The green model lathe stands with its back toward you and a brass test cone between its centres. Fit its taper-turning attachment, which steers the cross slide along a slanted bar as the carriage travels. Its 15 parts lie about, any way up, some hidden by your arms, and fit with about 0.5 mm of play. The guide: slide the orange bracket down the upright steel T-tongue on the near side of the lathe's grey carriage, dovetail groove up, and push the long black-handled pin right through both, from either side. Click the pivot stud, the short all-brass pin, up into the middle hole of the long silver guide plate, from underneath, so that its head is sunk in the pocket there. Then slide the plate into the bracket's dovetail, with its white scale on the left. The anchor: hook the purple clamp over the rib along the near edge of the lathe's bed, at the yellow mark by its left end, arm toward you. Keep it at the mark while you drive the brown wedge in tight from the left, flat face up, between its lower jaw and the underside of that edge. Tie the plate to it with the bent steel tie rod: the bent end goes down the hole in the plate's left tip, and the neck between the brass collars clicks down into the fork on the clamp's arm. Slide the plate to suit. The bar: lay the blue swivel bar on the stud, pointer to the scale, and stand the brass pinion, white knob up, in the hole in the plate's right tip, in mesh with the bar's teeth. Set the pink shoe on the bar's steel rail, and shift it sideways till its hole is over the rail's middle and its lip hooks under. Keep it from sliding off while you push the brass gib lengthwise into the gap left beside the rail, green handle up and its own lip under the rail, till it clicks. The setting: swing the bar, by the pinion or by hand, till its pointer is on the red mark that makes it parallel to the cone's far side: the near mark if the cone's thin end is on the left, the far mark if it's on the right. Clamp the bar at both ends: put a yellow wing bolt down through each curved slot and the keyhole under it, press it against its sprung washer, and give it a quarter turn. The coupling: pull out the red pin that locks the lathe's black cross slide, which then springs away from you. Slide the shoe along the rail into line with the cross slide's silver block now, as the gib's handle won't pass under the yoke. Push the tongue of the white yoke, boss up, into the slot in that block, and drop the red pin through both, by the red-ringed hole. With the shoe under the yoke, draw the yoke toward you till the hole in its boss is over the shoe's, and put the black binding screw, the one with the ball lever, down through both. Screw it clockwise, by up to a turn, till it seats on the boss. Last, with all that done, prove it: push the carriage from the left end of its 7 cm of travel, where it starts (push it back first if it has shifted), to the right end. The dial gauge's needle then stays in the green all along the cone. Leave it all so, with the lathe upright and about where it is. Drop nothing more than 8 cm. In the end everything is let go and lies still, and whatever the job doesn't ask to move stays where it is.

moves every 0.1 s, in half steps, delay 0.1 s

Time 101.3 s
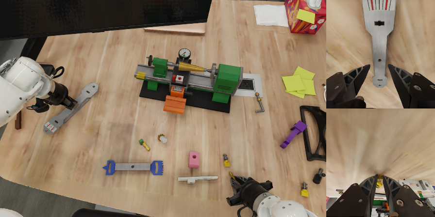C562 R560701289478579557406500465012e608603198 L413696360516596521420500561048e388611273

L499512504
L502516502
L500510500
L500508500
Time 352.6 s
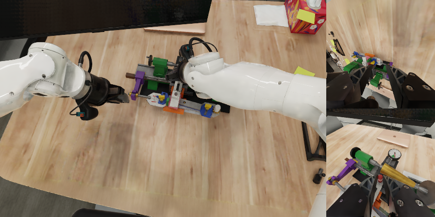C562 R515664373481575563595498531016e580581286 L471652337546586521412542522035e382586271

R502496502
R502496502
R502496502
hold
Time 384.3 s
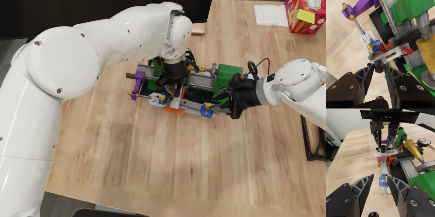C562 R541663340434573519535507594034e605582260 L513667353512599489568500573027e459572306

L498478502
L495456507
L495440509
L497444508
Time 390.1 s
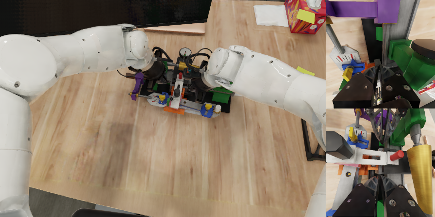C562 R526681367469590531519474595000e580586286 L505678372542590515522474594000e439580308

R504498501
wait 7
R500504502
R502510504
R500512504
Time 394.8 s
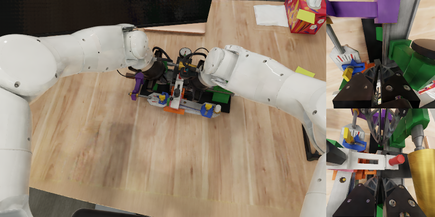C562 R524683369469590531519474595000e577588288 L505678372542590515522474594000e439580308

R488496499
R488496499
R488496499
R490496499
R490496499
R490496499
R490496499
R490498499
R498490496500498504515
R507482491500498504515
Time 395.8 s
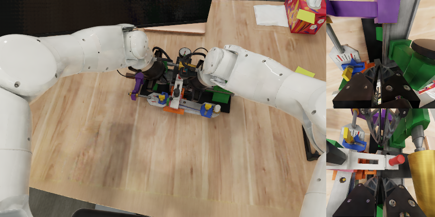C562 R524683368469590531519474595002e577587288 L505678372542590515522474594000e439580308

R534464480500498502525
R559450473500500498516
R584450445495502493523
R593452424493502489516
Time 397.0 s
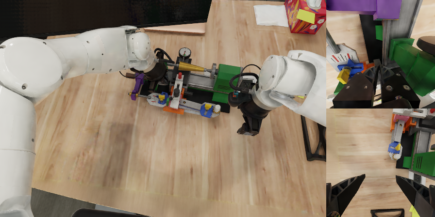C562 R563662323492599506513495599079e604568257 L506680373541590515522474594000e441582309

R564462434493502491500e533510425 L506504501
R550472446496504497500 L504504503
R536482465
R522486481502502498500
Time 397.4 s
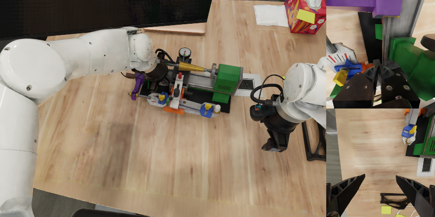C562 R575656310498600500513500599079e610568244 L507681373541590515522474594000e442583309

R513492490
R505496495
R504500500
hold
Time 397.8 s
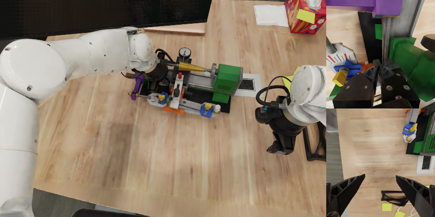C562 R576654308499600501513500599079e611569241 L507681373542590515522474594000e442583309

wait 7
L504498498
L506498497
L508498497502500498500
L510496497
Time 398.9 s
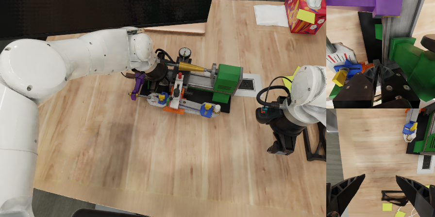C562 R577654308499600500513500599079e611569241 L507681373542590515522474594000e442583309

L511496495
L511496495500502498500
L517496494
L521496491
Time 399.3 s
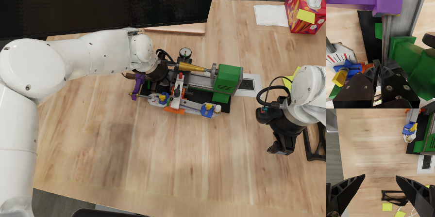C562 R577654308499600500513500599079e611569241 L508681373542589516521473594000e442582309

L525496491
L529496490
L529496490
L527496491
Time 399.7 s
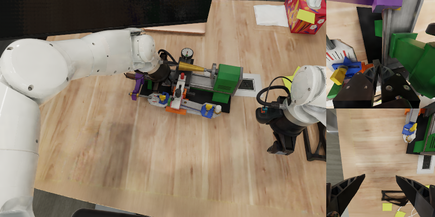C562 R577654308499600500513500599079e611569241 L510681372541590516522473594000e443582309

L527496491
L525496491
L521496491
L515496494
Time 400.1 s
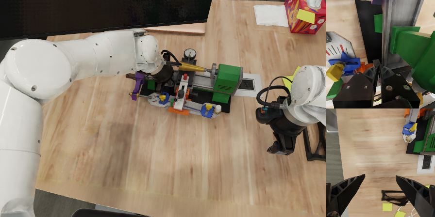C562 R577654308499600500513500599079e611569241 L512681372542590516522473594000e444583309

L513496494
L513496494
L513496494
L513496494
L513496494
L513496494
L519496494
L525496491
L525496491
L525494491
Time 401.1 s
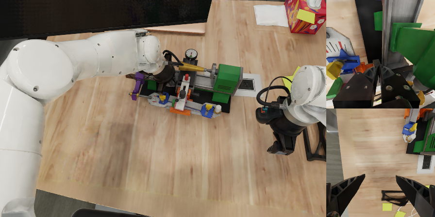C562 R577654308499600500513500599079e611569241 L514681372541590516522473594000e445583309

L527494491
L525496491
L527496491
L527496491
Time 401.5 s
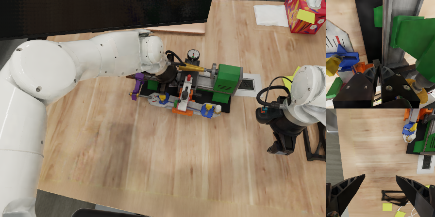C562 R577654308499600500513500599079e611569241 L516681371541590516522473594000e446583309

L525496491
L525496491
L527496491
L525496491
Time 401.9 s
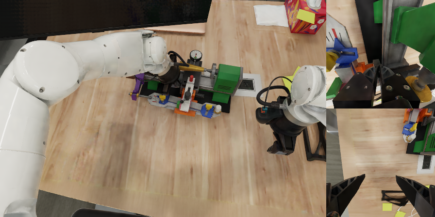C562 R577654308499600500513500599079e611569241 L518681371541590516522473594000e448583309

L525496491
L527496491
L525496491
L525496491
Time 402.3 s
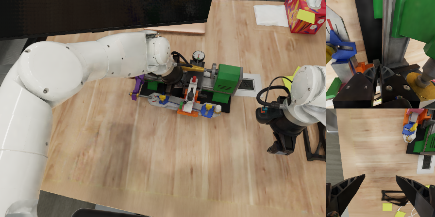C562 R577654308499600500513500599079e611569241 L520681370542590516522473594000e449584309

L527496491
L525494491
L525496491
L525496491
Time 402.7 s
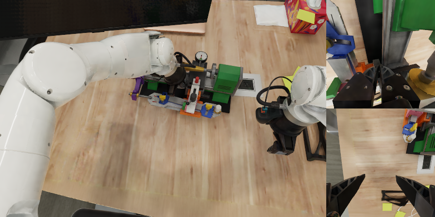C562 R577654308499600500513500599079e611569241 L523681370542590516522473594000e451584309

L525496491
L517496492
L515496494
L513496494
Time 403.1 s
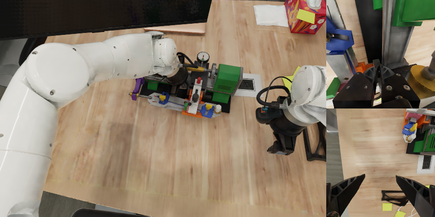C562 R577654308499600500513500599079e611569241 L524681369541590516522473594000e451584309

L513496494
L513496494
L513496494
L513496494
L513496494
L501494496
L490494499
L473474497
L456456499
L434436490500500500514
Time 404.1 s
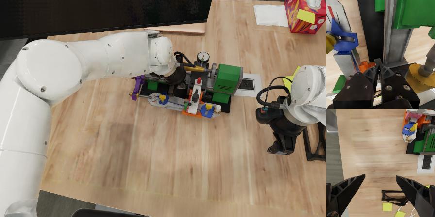C562 R577654308499600500513500599079e611569241 L522678368544589515522473594000e447581308

L422430473500500500512
L415430460500500502537
L415432450500500502529
L419436447502498500540e400446456
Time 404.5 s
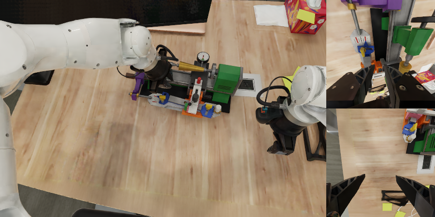C562 R577654308499600500513500599079e611569241 L507665362544589514523474594030e431568305

L425440449502498500528e403458449
L442450457500500500530
L452458468500500500517
L463474480500500502509
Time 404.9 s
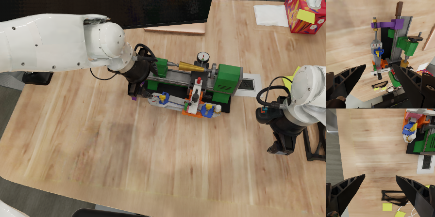C562 R577654308499600500513500599079e611569241 L494654352544589515522474594074e415560296

L474486487
L487496494
L492500499
L494502501
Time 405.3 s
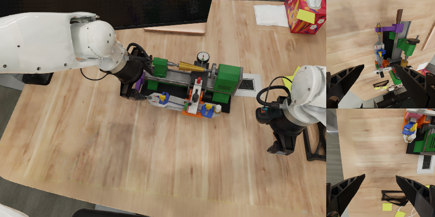C562 R577654308499600500513500599079e611569241 L491651350544589514523474594079e411557293

L494502501
L494502501
L494502501
hold
hold
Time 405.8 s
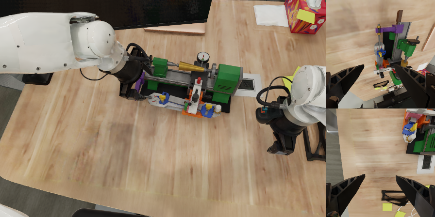C562 R577654308499600500513500599079e611569241 L490651350543589515522474594079e411557293

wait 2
L489500495
L479500491498500502500
L451502480497500508500
L430504470496500513500
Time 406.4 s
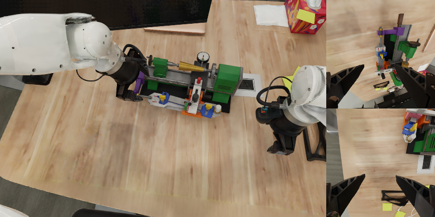C562 R577654308499600500513500599079e611569241 L486651348542590514523475594079e409557291

L406504459493498521500
L393504453491500527500
L387502453490500529500e461490458
L386504454490498529500e463496460
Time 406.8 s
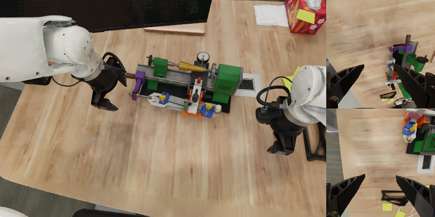C562 R577654308499600500513500599079e611569241 L466653340526596508527485595079e402554284

L393504453491498525500
L398504454491500525500
L415502462492500519500
L430502470496500513500
